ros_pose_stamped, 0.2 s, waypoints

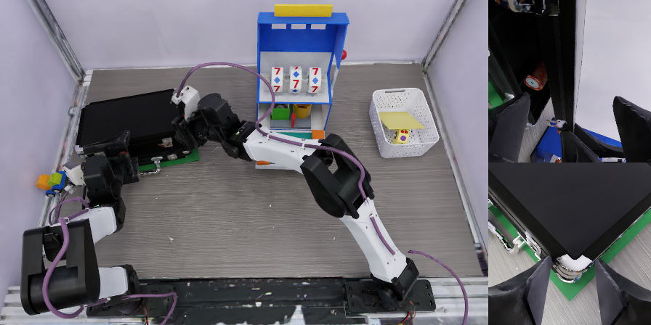R 420 192 114, 50 76 -41, 83 -56 -3, 44. L 365 333 122, 91 18 -37, 36 7 93, 84. Camera -168 15 970, 49 1 -87, -1 -100 -2
right_pose: {position: {x: 0.4203, y: 0.1918, z: 0.1135}, orientation: {x: -0.745, y: -0.387, z: -0.475, w: 0.266}}
right_gripper: {position: 0.0440}
left_pose: {position: {x: 0.3647, y: 0.3327, z: 0.1215}, orientation: {x: 0.526, y: 0.638, z: 0.435, w: 0.356}}
left_gripper: {position: 0.0845}

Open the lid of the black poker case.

right_pose: {position: {x: 0.4233, y: 0.1959, z: 0.1163}, orientation: {x: -0.734, y: -0.393, z: -0.487, w: 0.264}}
right_gripper: {position: 0.0374}
left_pose: {position: {x: 0.3743, y: 0.3368, z: 0.1280}, orientation: {x: 0.525, y: 0.640, z: 0.436, w: 0.354}}
left_gripper: {position: 0.0854}
